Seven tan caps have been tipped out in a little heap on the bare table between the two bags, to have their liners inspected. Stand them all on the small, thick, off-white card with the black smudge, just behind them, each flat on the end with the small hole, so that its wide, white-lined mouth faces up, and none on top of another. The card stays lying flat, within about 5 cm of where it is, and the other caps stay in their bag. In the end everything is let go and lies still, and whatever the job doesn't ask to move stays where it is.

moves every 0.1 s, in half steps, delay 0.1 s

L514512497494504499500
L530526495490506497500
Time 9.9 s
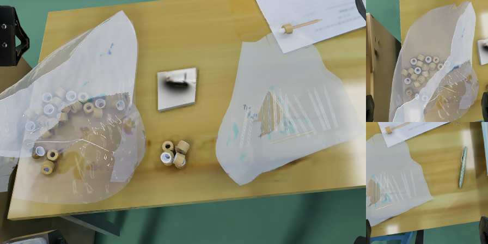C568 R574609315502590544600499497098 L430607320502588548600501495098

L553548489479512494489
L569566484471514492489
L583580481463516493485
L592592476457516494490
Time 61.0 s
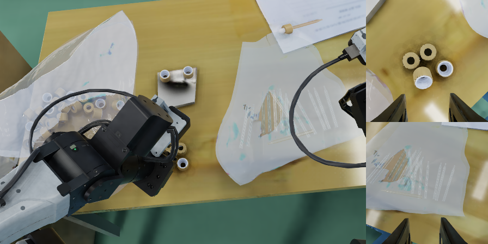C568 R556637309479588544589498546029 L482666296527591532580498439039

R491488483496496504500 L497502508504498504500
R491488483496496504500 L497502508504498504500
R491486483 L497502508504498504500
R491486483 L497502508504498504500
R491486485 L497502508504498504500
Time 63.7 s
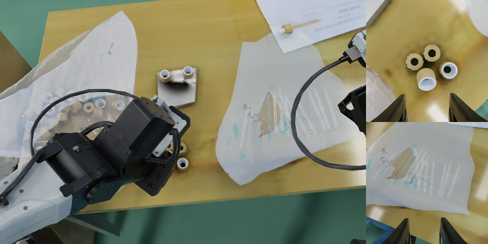C568 R554635306477588542588500548029 L481666296524591535581501441039

L503496508517460491500
L503492512519458488500
L501488516521460486500
L496500520515468491500
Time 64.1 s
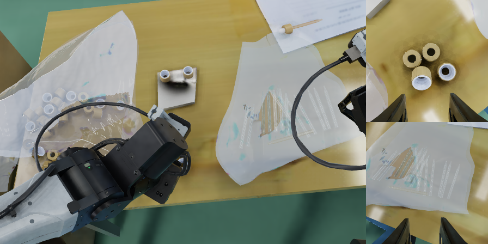C568 R554635306477588542588500548029 L482668295521588543588503452039

L491510517509478493500
L491516515504486498500
L497516514502492498500
L503512516504496498500
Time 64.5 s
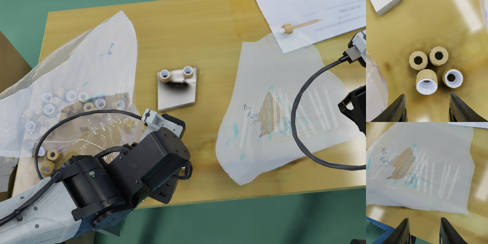C568 R554635306477588542588500548029 L482671296518586547592502460039

L505510516506496498500
L506510518506496496500
L506506518506498496500
L506502518506498496500
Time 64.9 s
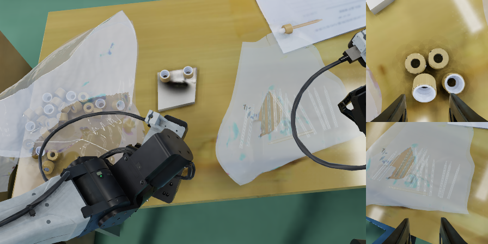C568 R554635306477588542588500548029 L483673297519586548592502461039

L503500516506498498500
L501504514
L499504510
L497500510
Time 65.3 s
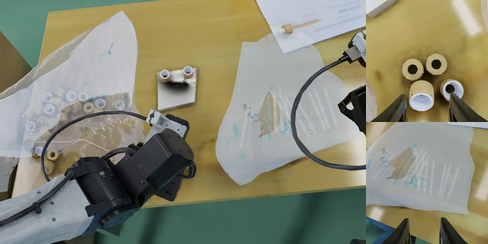C568 R554635306477588542588500548029 L484674298520585549592501461039

L497496510
L495496508
L495498508
L495498508
L495498508
L495498508
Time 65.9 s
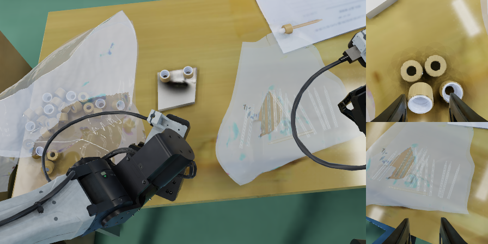C568 R554635306477588542588500548029 L484674298520585549592500461039

L493498507
L495498506
L495498506
L495498506
L497498506
L496498504
L496498504
L496498504
L496498504
L496498504
L496498504
L496498504
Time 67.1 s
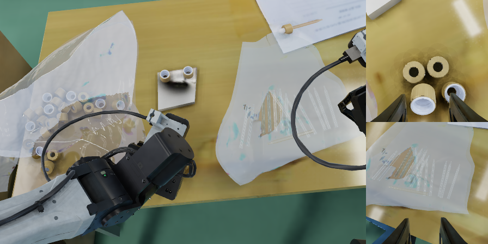C568 R554635306477588542588500548029 L484674299520584550592501462039

hold
hold
hold
hold
L500498500500500500474
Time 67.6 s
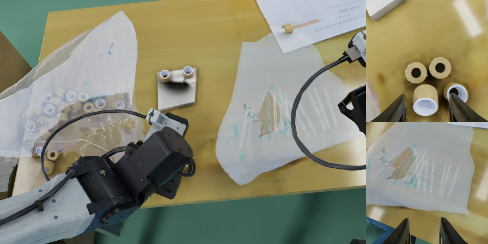C568 R554635306477588542588500548029 L483674299519584550592502462039

L500498500500500500474
L500498500500500498486
L500498500500500498494
L502498500500500498494
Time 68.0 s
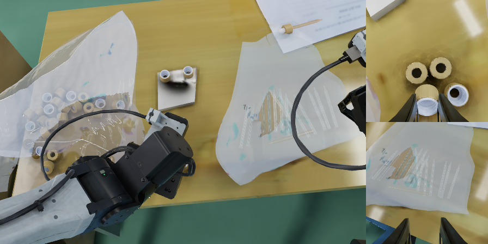C568 R554635306477588542588500548029 L483674299519584550592502462020

L502498500500500498494
L502498498500500498504
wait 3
L502486496
L499474492
L497458486
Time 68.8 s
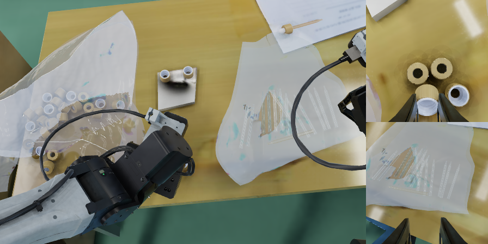C568 R554635306477588542588500548029 L483674299519584550593502462020

L497444484
L501444506494500504500
L502456522487500511500
L504478548478500520500
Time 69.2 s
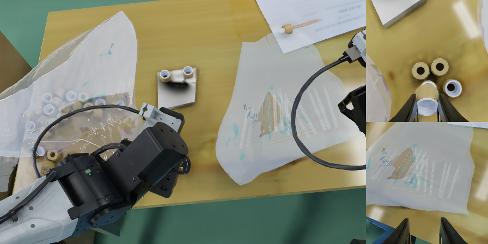C568 R554635306477588542588500548029 L483666299519584551593501462020

L503496562468504525500
L504502544472506520500
L508500545469510517500
L508500547465510515500
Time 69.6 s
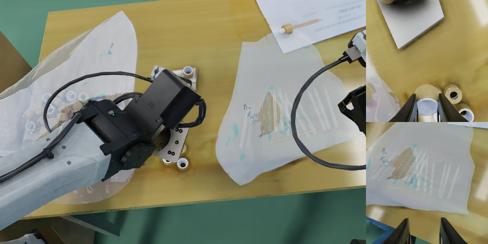C568 R554635306477588542588500548029 L483665310509591541593507465020

L509500555465508515500
L509502559463508511500
L507504554459508512500
L504504546461506509500
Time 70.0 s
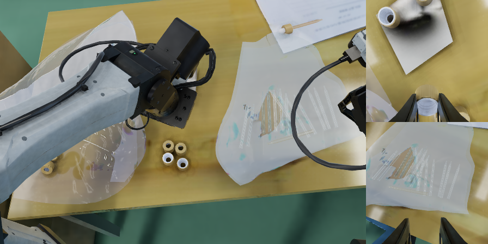C568 R554635306477588542588500548029 L485665322502596528593508463020

L503508538460506507500
L502508522462506505500
L503508516464506503500
L501510508468504503500
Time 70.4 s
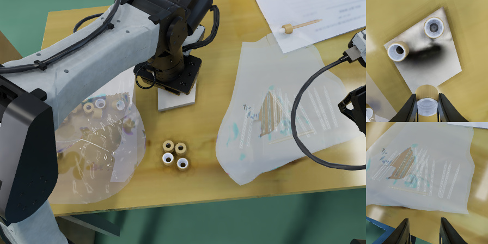C568 R554635306477588542588500548029 L486665334499599515592506462020

L502510502474504500500
L502514496476502500500
L502514496480502500500
L504514498482502500500
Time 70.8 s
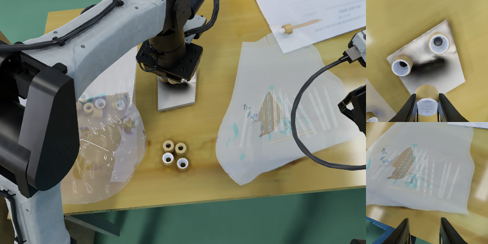C568 R554635306477588542588500548029 L486666338499600507592504461020

L504512500484502499500
L504514500486500499500
L504516496488500499500
L503514492488500499500
